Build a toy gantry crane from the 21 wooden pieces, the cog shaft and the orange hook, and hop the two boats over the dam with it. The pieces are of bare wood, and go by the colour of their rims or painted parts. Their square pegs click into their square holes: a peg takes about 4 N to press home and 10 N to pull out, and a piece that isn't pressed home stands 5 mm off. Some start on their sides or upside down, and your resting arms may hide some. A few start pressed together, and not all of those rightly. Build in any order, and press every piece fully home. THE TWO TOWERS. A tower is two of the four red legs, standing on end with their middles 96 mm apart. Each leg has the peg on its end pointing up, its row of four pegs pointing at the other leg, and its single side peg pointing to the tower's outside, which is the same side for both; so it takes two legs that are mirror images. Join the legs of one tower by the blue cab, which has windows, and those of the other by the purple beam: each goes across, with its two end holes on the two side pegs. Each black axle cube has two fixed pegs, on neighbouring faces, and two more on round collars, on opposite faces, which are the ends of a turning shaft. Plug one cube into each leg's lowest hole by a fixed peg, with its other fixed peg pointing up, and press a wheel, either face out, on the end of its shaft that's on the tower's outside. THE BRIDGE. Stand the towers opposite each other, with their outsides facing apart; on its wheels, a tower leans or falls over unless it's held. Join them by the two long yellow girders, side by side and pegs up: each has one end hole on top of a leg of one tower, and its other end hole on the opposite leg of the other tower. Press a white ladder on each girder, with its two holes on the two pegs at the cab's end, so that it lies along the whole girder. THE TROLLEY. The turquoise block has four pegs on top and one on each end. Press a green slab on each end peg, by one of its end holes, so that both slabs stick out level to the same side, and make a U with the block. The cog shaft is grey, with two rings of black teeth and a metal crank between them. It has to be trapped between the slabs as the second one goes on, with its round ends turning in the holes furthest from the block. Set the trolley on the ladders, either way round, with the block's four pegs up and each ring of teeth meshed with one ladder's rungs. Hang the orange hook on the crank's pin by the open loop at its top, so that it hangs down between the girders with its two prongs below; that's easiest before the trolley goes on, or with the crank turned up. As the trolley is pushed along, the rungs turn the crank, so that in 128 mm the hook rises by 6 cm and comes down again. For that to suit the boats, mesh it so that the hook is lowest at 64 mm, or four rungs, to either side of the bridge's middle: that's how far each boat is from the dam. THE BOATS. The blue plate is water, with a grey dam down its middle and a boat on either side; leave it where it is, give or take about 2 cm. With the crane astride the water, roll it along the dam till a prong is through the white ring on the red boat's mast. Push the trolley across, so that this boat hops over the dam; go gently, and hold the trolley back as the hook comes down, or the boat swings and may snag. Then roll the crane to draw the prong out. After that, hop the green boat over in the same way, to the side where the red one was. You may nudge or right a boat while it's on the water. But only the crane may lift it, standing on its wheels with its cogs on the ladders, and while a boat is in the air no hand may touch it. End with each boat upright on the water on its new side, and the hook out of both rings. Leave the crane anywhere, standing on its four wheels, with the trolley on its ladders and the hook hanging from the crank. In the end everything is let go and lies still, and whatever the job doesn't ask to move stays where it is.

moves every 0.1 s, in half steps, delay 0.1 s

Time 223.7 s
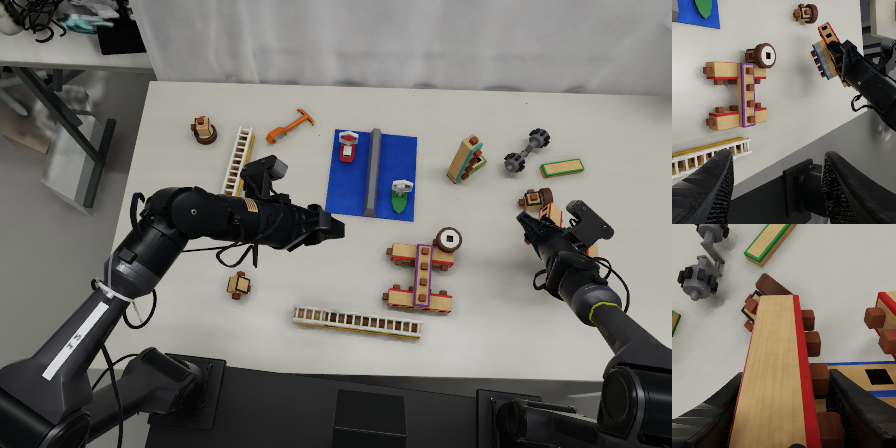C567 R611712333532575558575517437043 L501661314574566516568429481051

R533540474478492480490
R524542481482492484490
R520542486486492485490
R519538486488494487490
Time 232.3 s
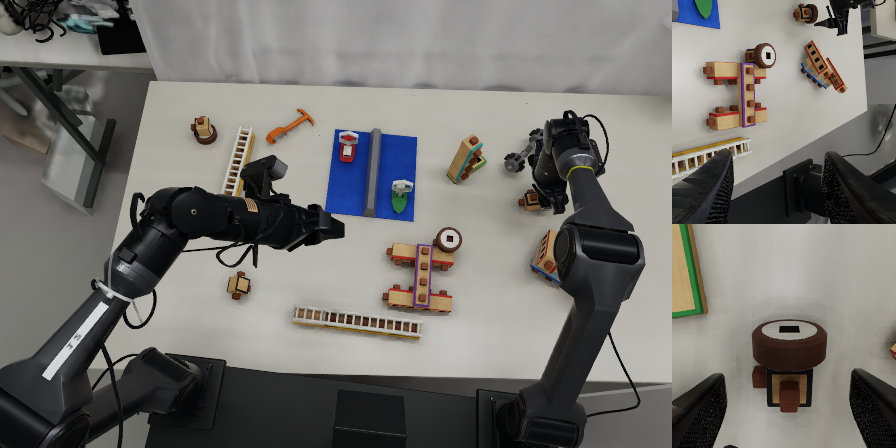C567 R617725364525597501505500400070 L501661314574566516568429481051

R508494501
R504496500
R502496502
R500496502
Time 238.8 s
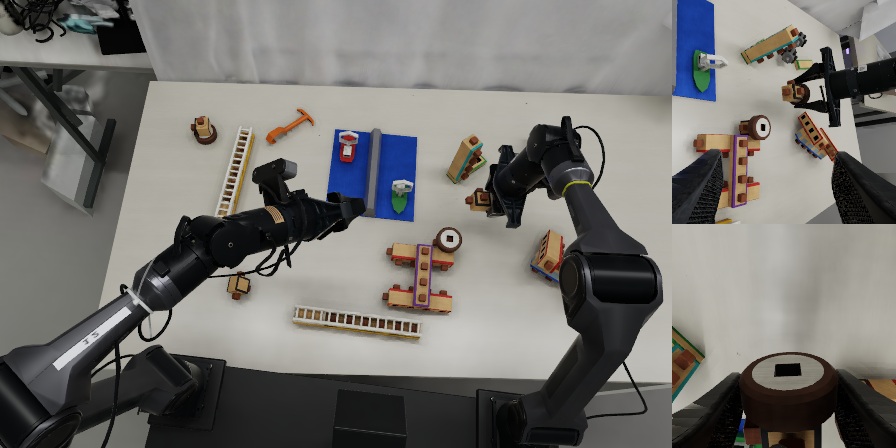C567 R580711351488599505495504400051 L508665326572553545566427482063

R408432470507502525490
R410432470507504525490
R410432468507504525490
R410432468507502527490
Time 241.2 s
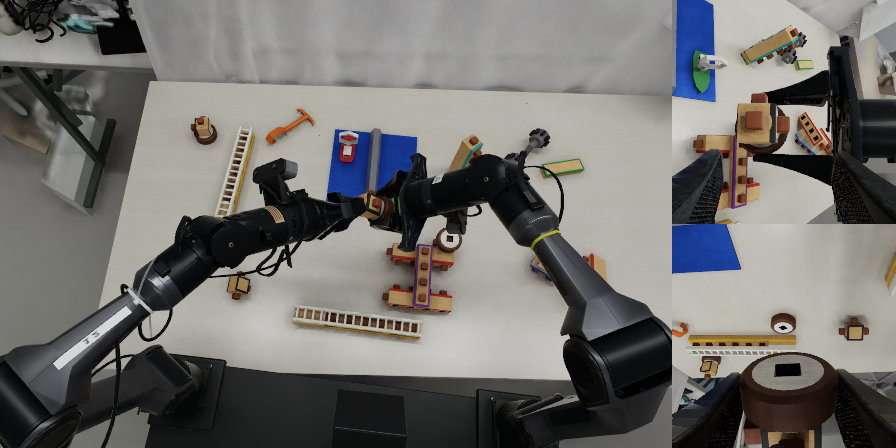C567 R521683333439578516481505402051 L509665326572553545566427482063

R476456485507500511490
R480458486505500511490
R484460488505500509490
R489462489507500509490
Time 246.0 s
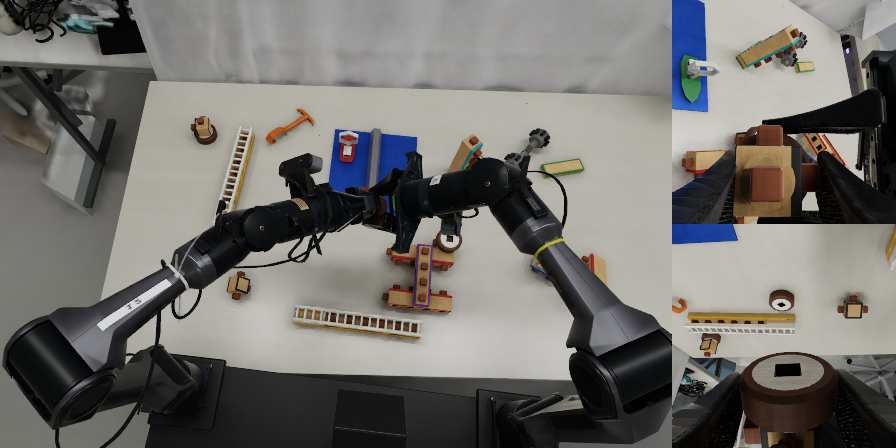C567 R518677332435574518481507402052 L517672332573553544565427481043

R500496500502500502517
hold
hold
hold
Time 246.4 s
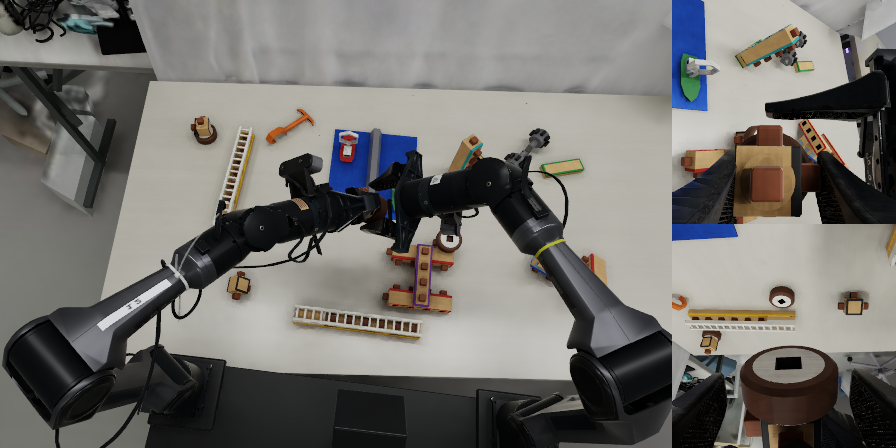C567 R517676331435573519481508402070 L517672332573553544565426481043

R502504500
R500504500
R500504500
hold
hold
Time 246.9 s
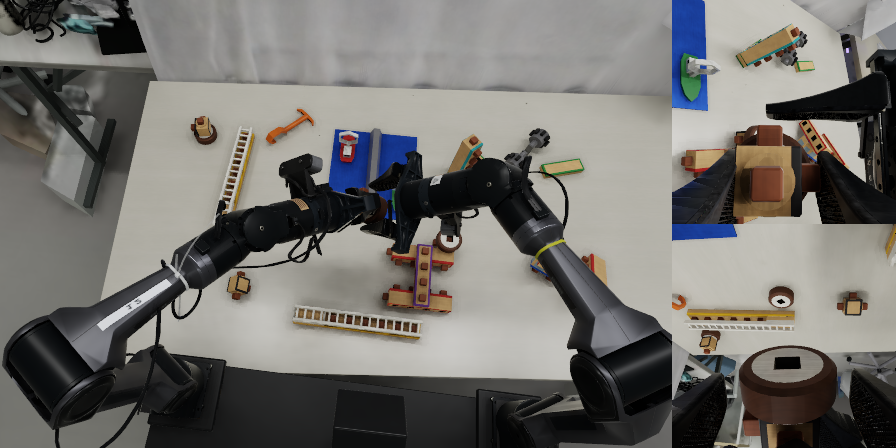C567 R518677331435573518481508402070 L517672332573553544565426481043

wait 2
R516484496
R531468492
R552466500504502496500
R567472508509502491500
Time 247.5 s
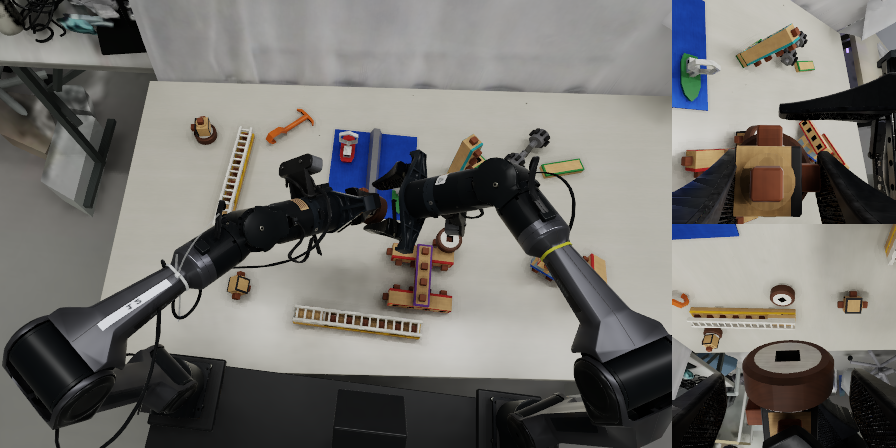C567 R521673330434573519480508402070 L517672332573553544565426481043

R576492528519506486492
R579510539524506481492
R575522542524508481495
R579530541526508479500
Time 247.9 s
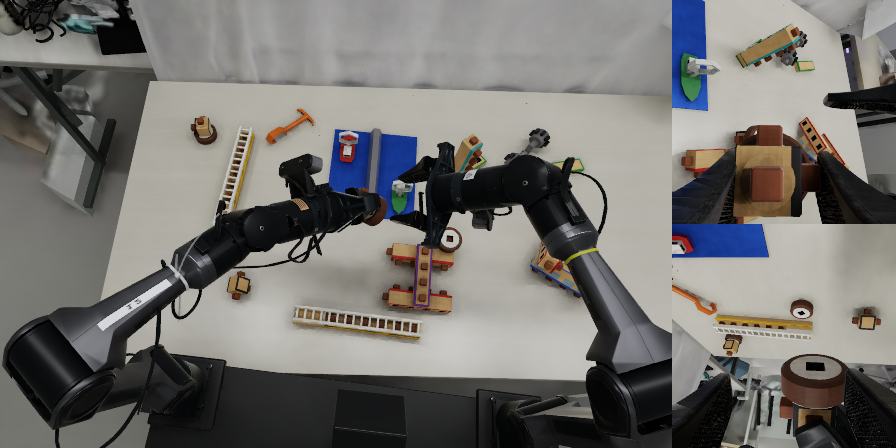C567 R531673334440575527479518404063 L517672332573553544565426481043

R581530541528508477500
R579526539526506477500
R581524537525506475500
R584524535525506473500
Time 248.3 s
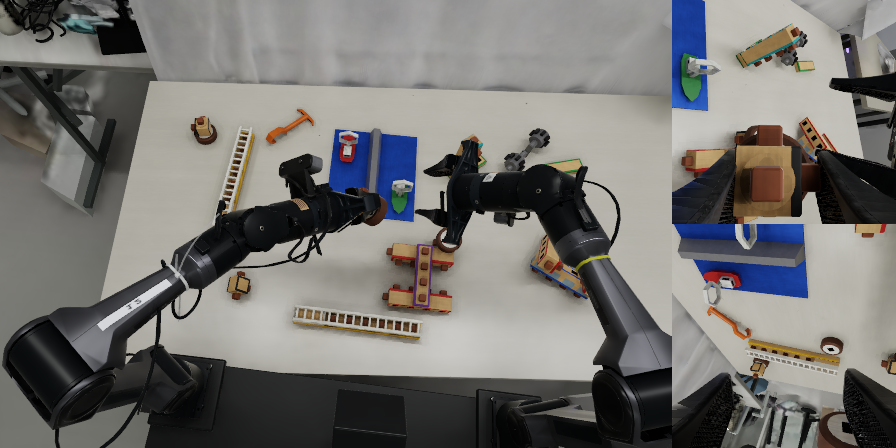C567 R544678340450577540479534408063 L517672332573553544565427481043

R580522531523506473500
R584522527523504471500
R589522524525504469500
R583520521521502471500
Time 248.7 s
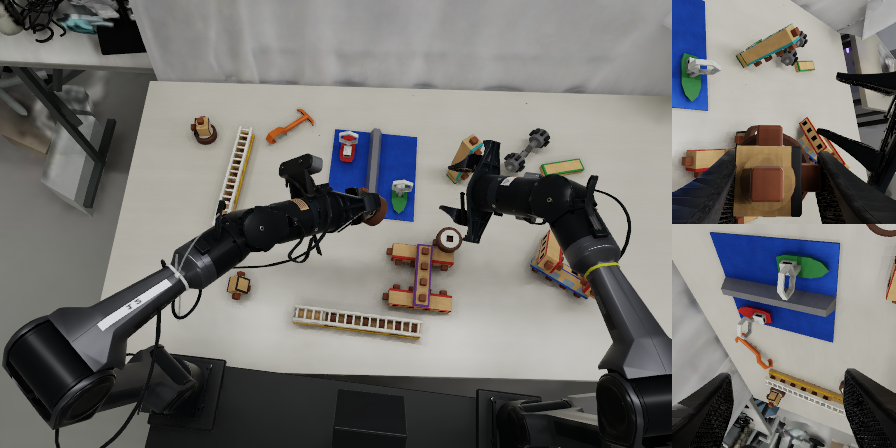C567 R557683344462578551482547414063 L517672332573553544565427481043

R585518519521502469500
R588516516520502465500
R578514513519502470500
R582512509518502466500
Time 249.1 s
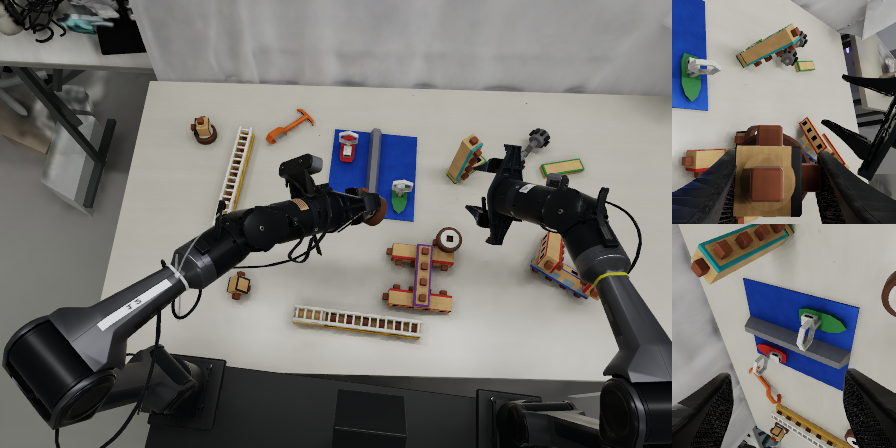C567 R568686346473577558489557419063 L517672332573553544565427481043

R587512506518500464500
R577510505516500468500
R581510501516498466500
R584510498516498462500
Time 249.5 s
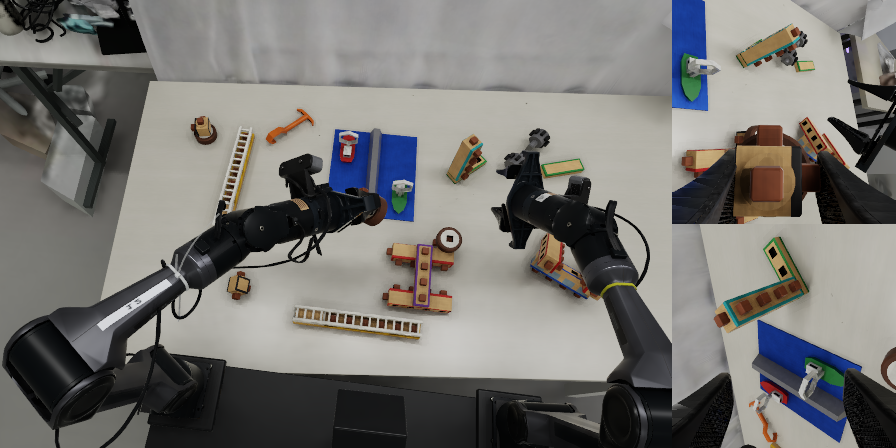C567 R580689346486576564498565424063 L517672332573553544565427481043

R572506498512498466500
R574504496512498464500
R581504491513496458500
R566502493510498467500
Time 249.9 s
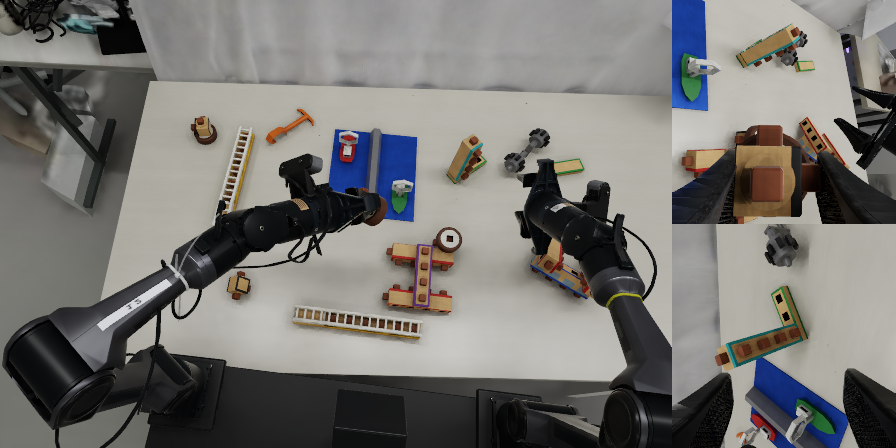C567 R593691345500572569513569428063 L517672332573553544565427481043

R569502488510496463500
R577502483509496459500
R586502476510494450500
R586500474508494449500
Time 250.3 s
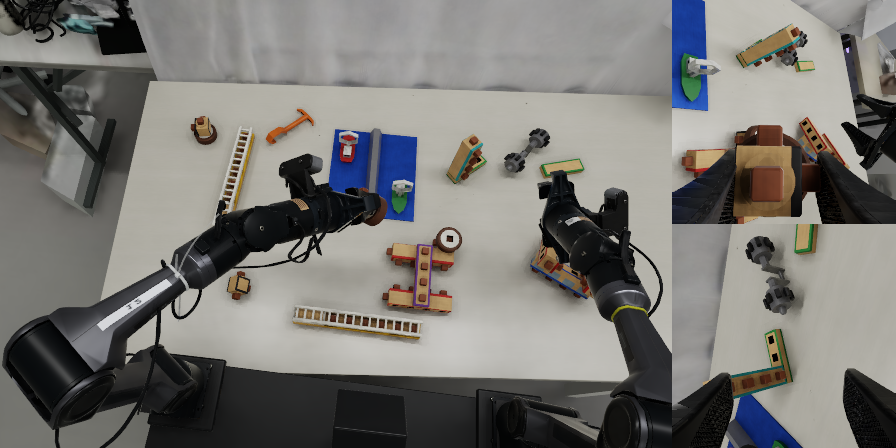C567 R604693341513568572528567432063 L517672332573553544565427481043

R581498471508492447500
R577496469506492447500
R571494466504490447500
R566494464502490447500
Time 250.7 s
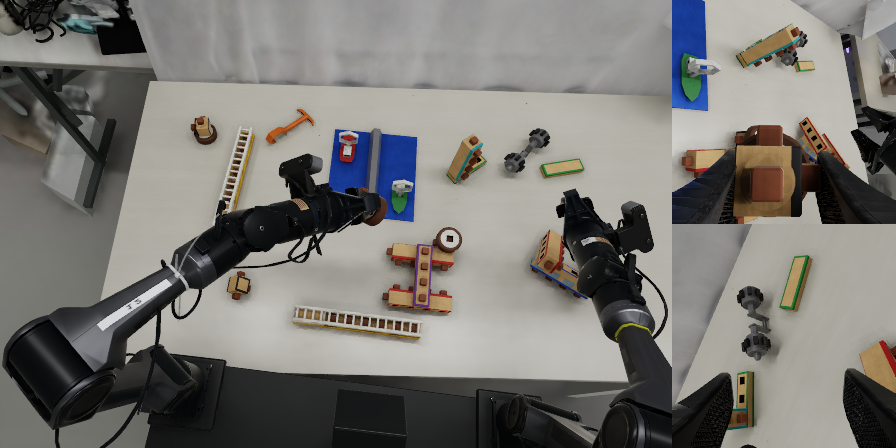C567 R615694336526562574545560434063 L517672332573553544565427481043

R560492463502490447500
R554490462500490448500
R548488460498490446500
R544488461498490446500
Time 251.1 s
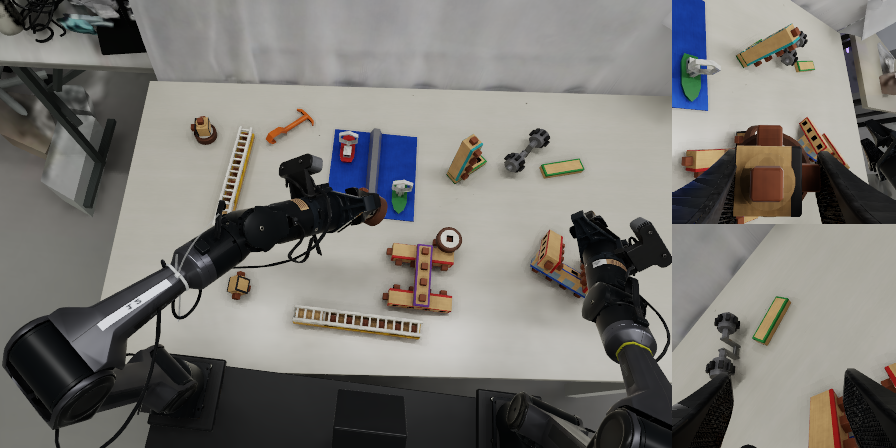C567 R625694328539552576565542437063 L517672332573553544565427481043

R538488459496490448500
R533488458496490450500
R527488459494490448500
R522488459494488448500
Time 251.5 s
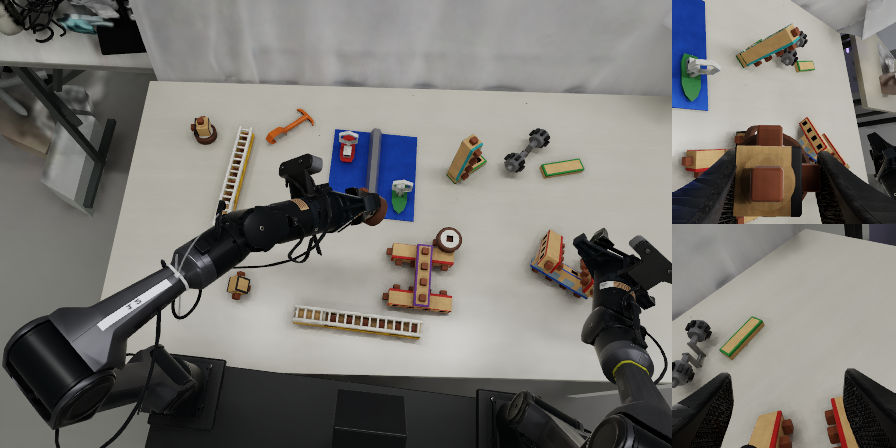C567 R630694320548543576576521439063 L517672332573553544565427481043

R511512456487488455500
R503534455482488464500
R492558465478490484500
R489570477478494501500
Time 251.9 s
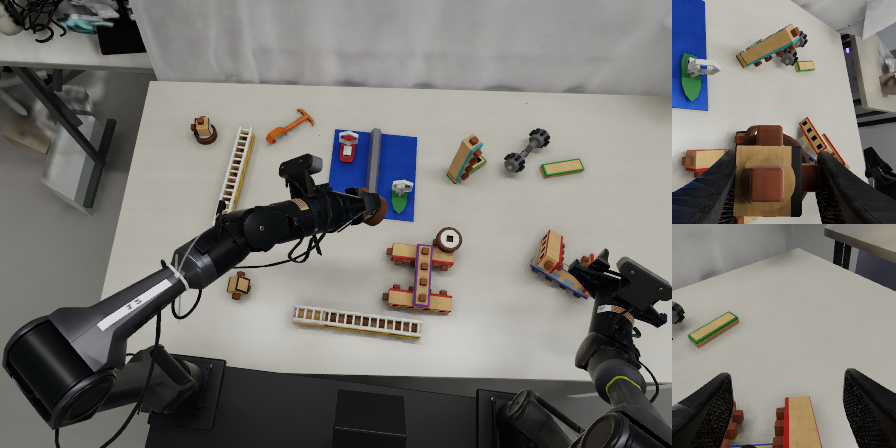C567 R631699313552541575582500443063 L517672332573553544565427481043

R488570485479496510500
R491558489483498510500
R493548493487498508500
R495542494489498507500
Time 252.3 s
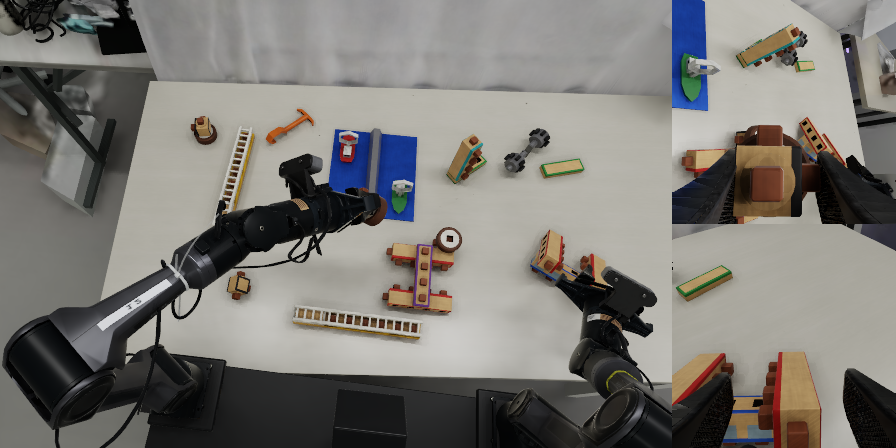C567 R629710310548552571583499444063 L517672332573553544565427481043

R496534498493498505500
R498528500494500505500
R498524500494500505500
R500522500
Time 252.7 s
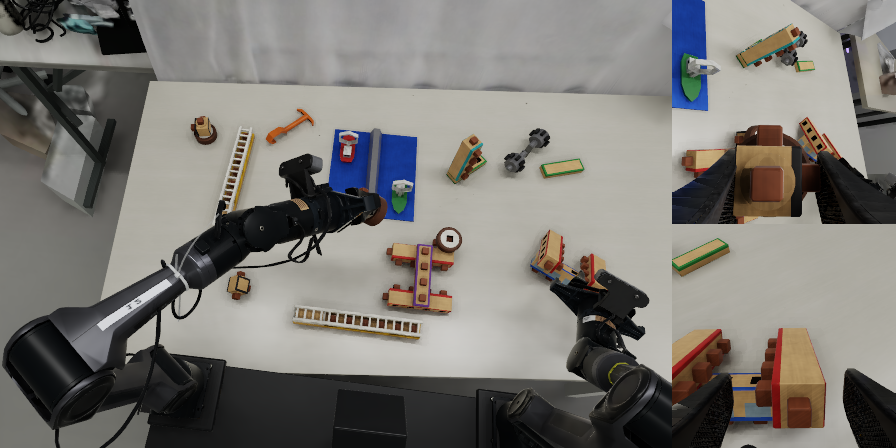C567 R629715309547556568583500444063 L517672332573553544565427481043

R498520500496498502500
R498520502496498502500
R496520502496498502500
R498514502
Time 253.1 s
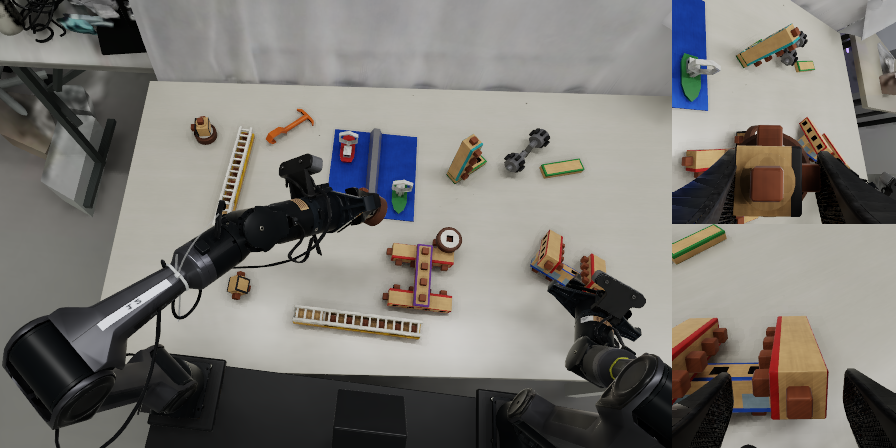C567 R628718309545559567583500444063 L517672332573553544565427481043

R500506502
hold
hold
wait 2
R508512515
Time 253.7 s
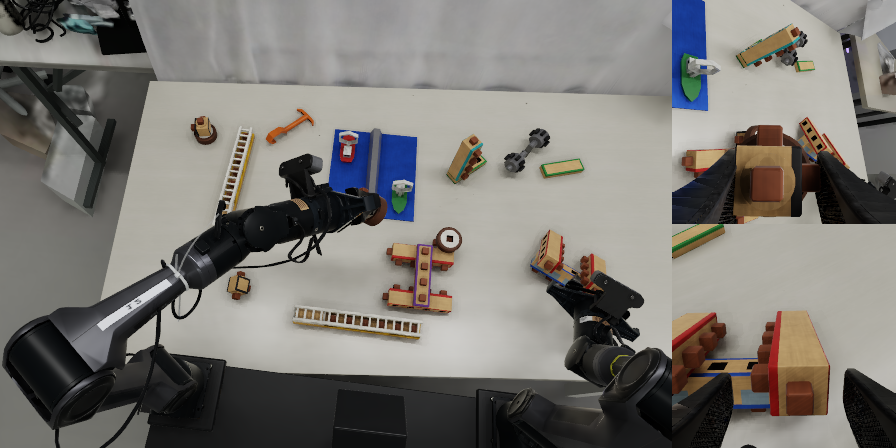C567 R628718309545559567583500444063 L517672332573553544565427481043

R515522524
R520520532
R519508526
R517504524
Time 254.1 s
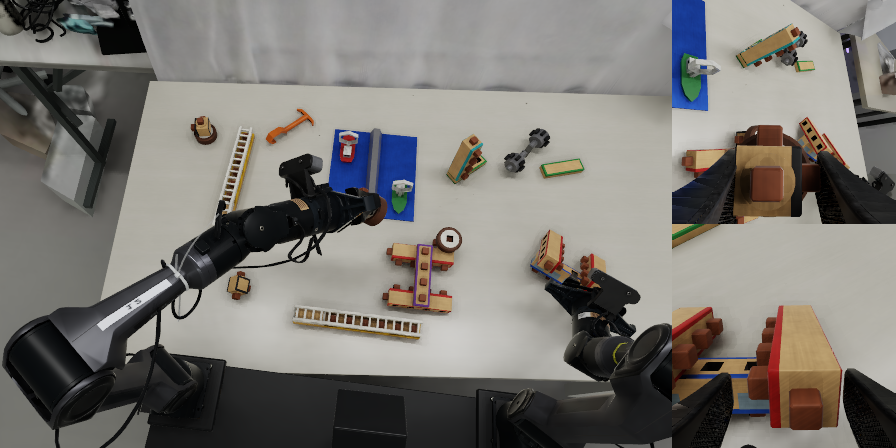C567 R630723312544560566583500444063 L517672332573553544565427481043

R514506520
R514506520
R514506520
R512502517
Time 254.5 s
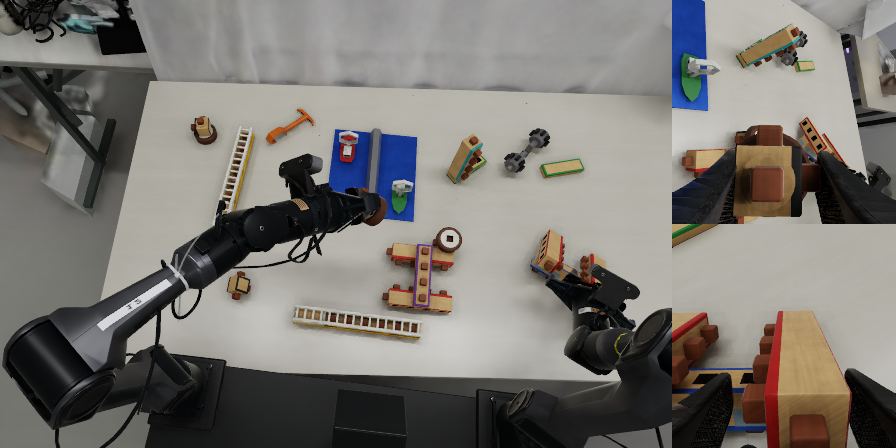C567 R631724314544560566583500444063 L517672332573553544565427481043

R512502517
R512502517
R510500515
R510500513
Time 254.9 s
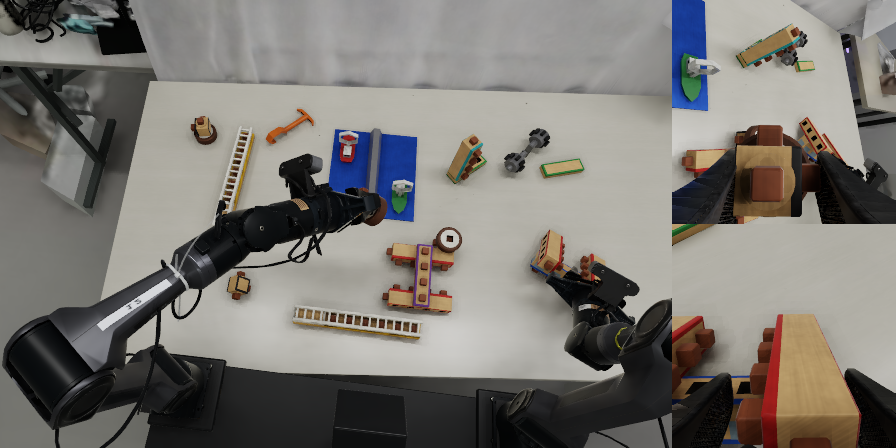C567 R633726316544560566583500444063 L517672332573553544565427481043

R507498511500502500500
R507496509
R505498507
R504498504500500500460
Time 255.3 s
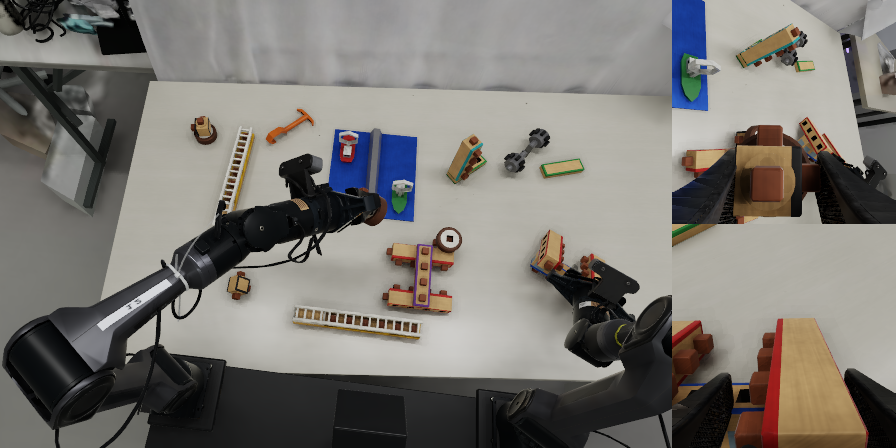C567 R633726317545560566583500444063 L517672332573553544565427481043

R504496504500500498460
R504498504500500498460
R502498504500500500460
R502498504502500500460
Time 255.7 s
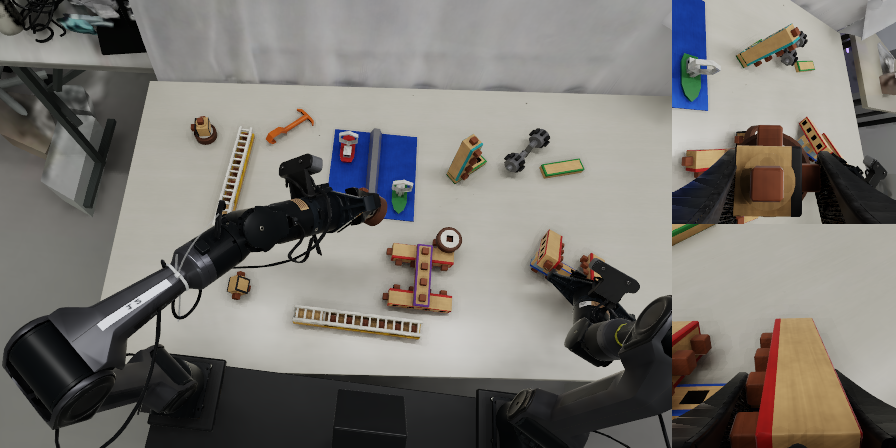C567 R633726317545560566583500444043 L517672332573553544565427481043

R502498502502500500460
hold
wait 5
R497476506502498498490 L490520497503510512490
R495454511502496498490 L479540496507520523490
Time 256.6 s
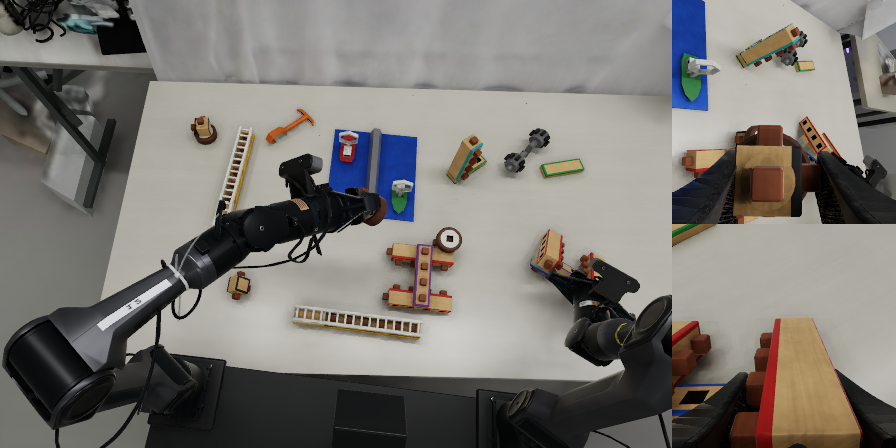C567 R633726317545560566583500444043 L517672332573553543566427480043

R481436526506488497490 L473554491508528531490
R469430542511482495490 L471560489508532531490
R470442540512484497490 L479554492503526526490
R465444542513484494490 L481550490502524522490
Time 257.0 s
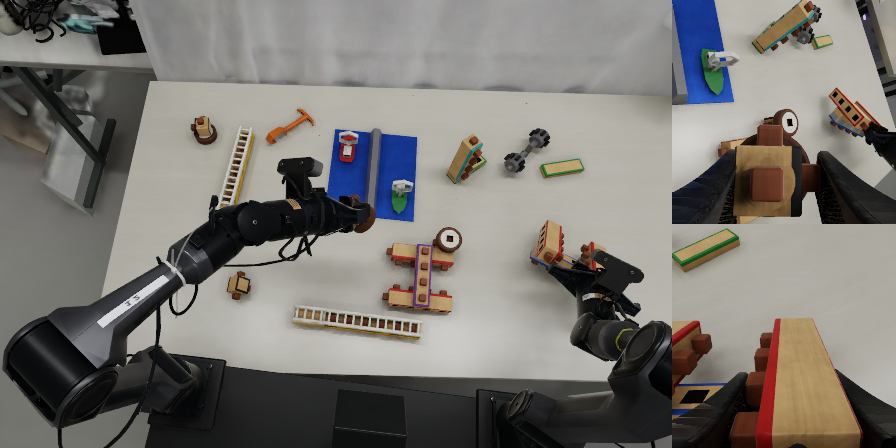C567 R630718321541558570586499450043 L513678331570561537571438466043

R457442547515482494490 L481548488500524520490
R452438552517478494490 L477550489501526522490
R447436550520478496490 L474550487498528520490
R445434547520478496490 L474550483498528520490
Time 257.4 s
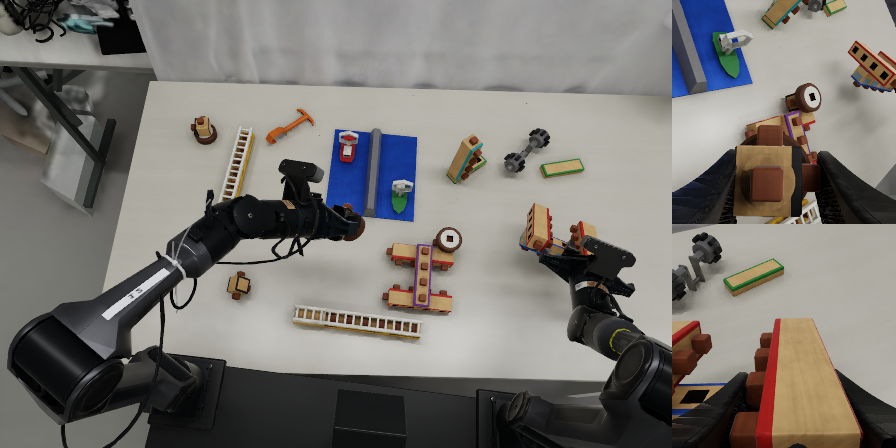C567 R622710329533551579592500462043 L509685329568568528572448453043

R443434545520478496490 L474548481498530518490
R440432541520478496490 L473546479498530518490
R438430537520476496490 L471544479498532516490
R438432535520476496490 L471544477498530514490
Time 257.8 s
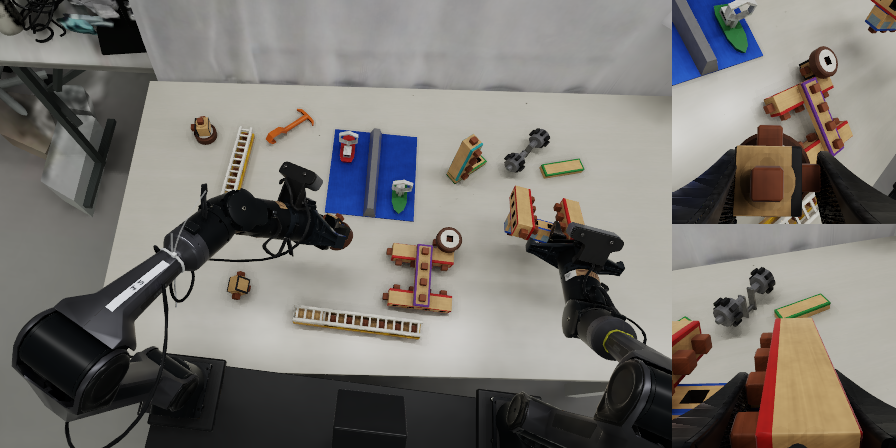C567 R612701335523544587597500475043 L504690327565573519567456440043

R433434530518476498490 L471542475495532513490
R429436526518476498490 L471540471495532513490
R426440525516476498490 L473538471495534511490
R421454517512474501490 L472536467493534509490
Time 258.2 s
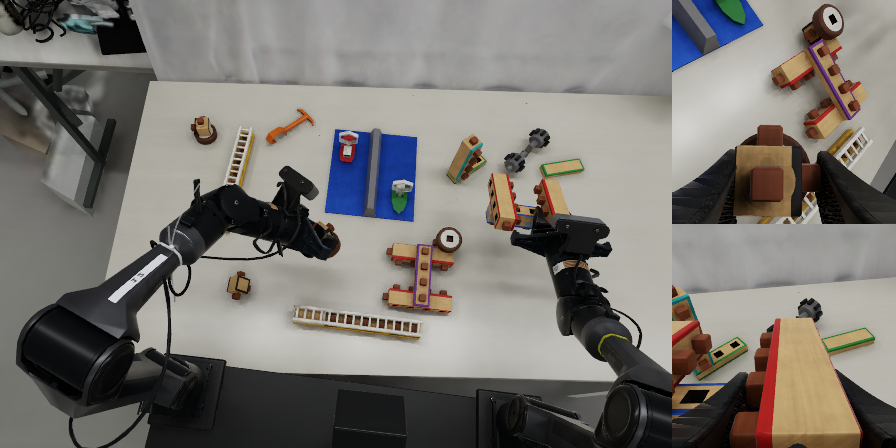C567 R600693340510537592599499490043 L499695324563577510558461429043

R417470512506474501490 L472532467493536507490
R414480506504474504490 L474530467493534507490
R414488502502472504490 L498524482493530505490
R413492496500472504490 L524520497492526503490
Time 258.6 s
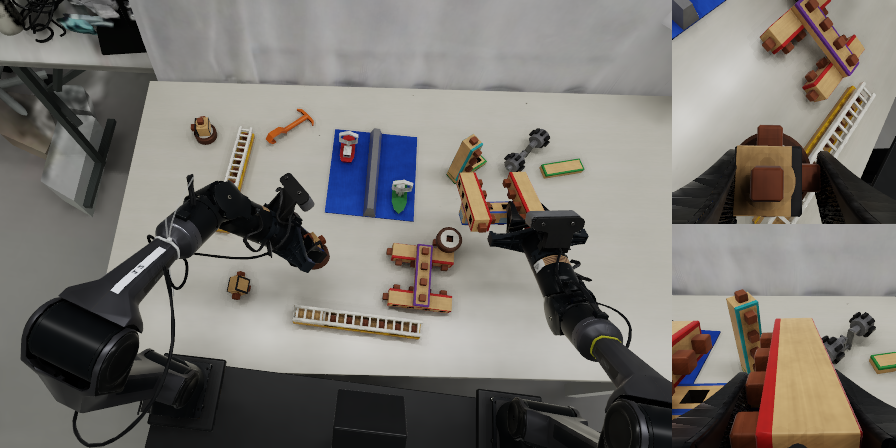C567 R586692341495537593600500505043 L496698320561580498546463419043

R413496494498472504490 L540514512492522501490
R414500488496474502490 L561508519494514499490
R418502483496474502490 L575504522494510499490
R426502482496476502490 L577504521494504499490
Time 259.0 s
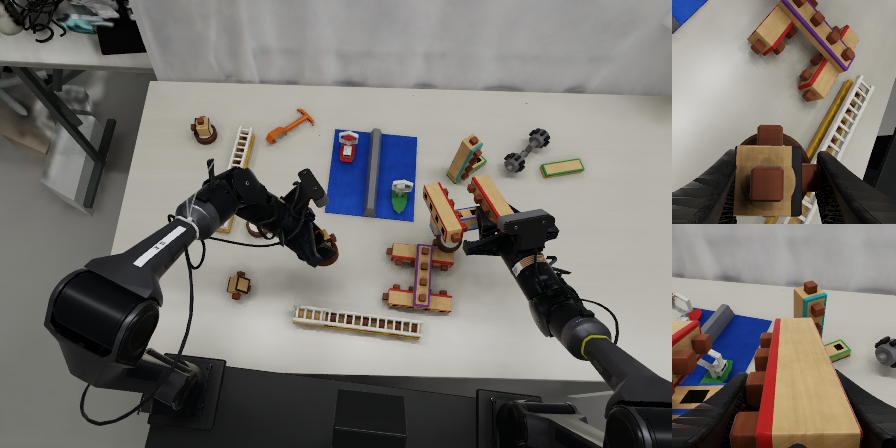C567 R572694339479540589597500522043 L504700323560580491537462415043

R444498484498482502490 L558504517
R452500483498484502490 L546506513
R460500484498488502490 L538506512
R464500484498488504490 L533506510
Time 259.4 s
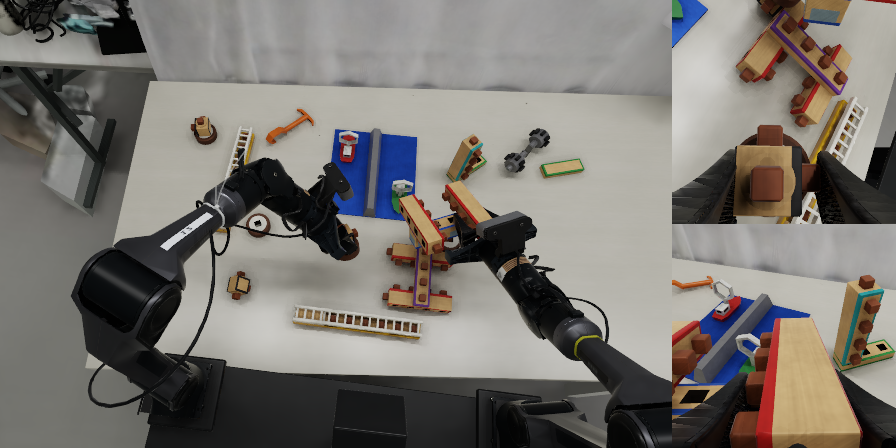C567 R563695337470541586594500533043 L512700326560579490536461415043

R468500486498490504490 L529506509
R472500487498492502490 L525506507
R475498489498492502490 L521506506
R481498490 L519506506
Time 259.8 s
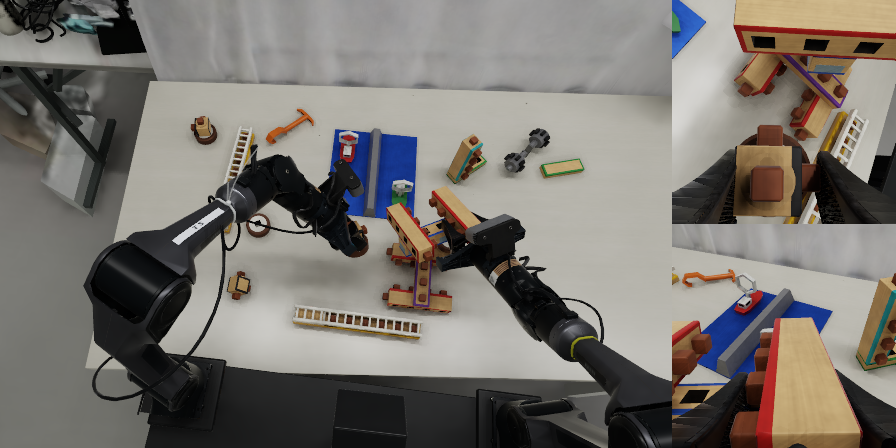C567 R558696335465543583592501539043 L515700327560579489537461416043

R483498490498496502490 L519506504
R483498490498496502490 L519506504
R485498492500496502490 L519506504
R491496495 L512506503
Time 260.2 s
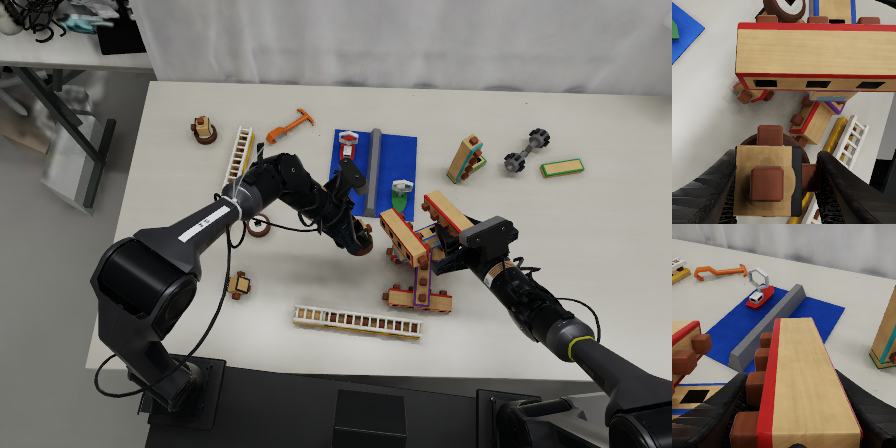C567 R555697334462544581591501542043 L517700328560579489537461416043

R496494496 L510506501
R498494498 L506506501
R498494498 L506506501
R498492498 L506506501
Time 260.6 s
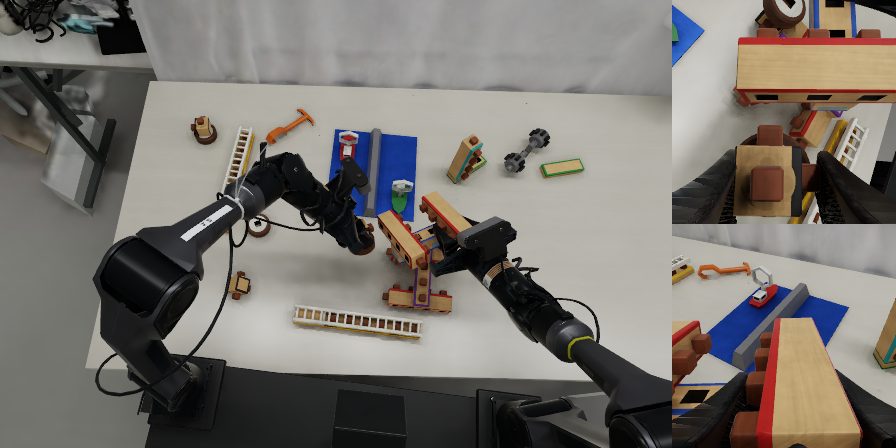C567 R555697334462544581591501542043 L518700328560579489537461416043

R498492498 L506506499
R498492498 L506504499
R498494498 L504502500
R498494500
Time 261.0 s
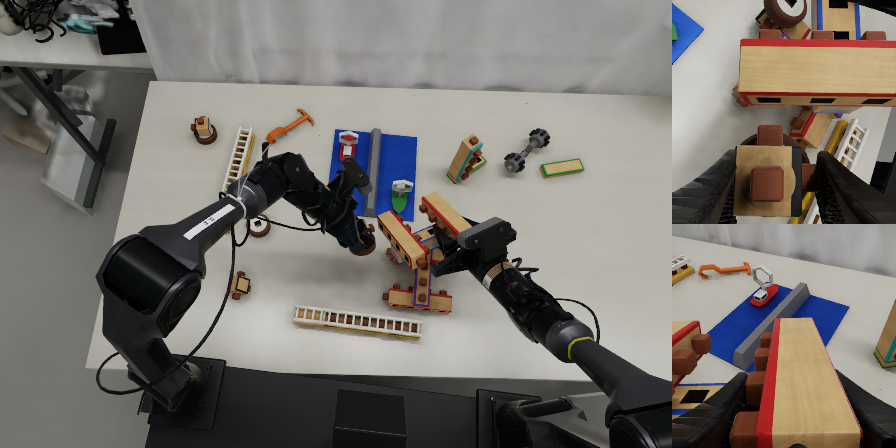C567 R555697333461544581591501542043 L518701328560579489537460416043

R500494500
R500496502
hold
hold
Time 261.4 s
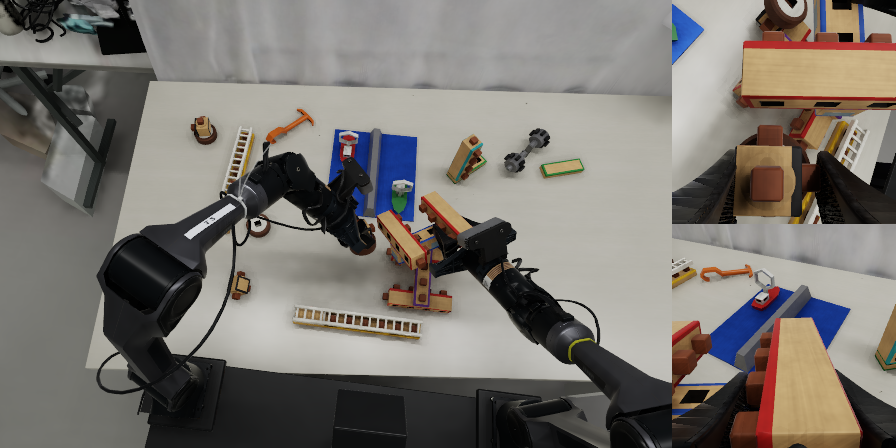C567 R555696333461543581591501542043 L518701328560579489537460416043

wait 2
L502504498498498498490
L506506495
L508506497
L508506499
